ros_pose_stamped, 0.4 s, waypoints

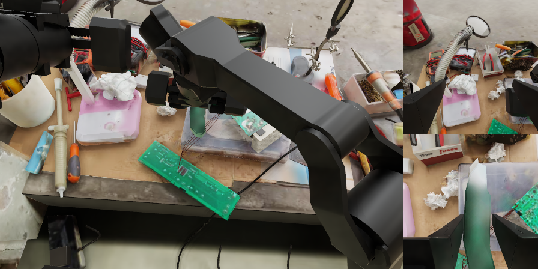R 379 58 107, 36 0 -93, -6 -100 -2, 31. L 354 226 296, 79 -1 -62, -3 -100 -2, 86. Camera 61 24 575, 46 4 -89, 8 -100 0
right_pose: {position: {x: 0.3786, y: 0.0578, z: 0.1074}, orientation: {x: -0.983, y: 0.031, z: -0.181, w: 0.005}}
right_gripper: {position: 0.0314}
left_pose: {position: {x: 0.3537, y: 0.2257, z: 0.2963}, orientation: {x: -0.899, y: 0.017, z: -0.438, w: 0.005}}
left_gripper: {position: 0.0859}

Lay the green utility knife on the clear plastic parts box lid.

right_pose: {position: {x: 0.3764, y: 0.0596, z: 0.0894}, orientation: {x: -0.983, y: 0.031, z: -0.182, w: 0.007}}
right_gripper: {position: 0.0000}
left_pose: {position: {x: 0.3536, y: 0.2259, z: 0.2960}, orientation: {x: -0.899, y: 0.016, z: -0.437, w: 0.004}}
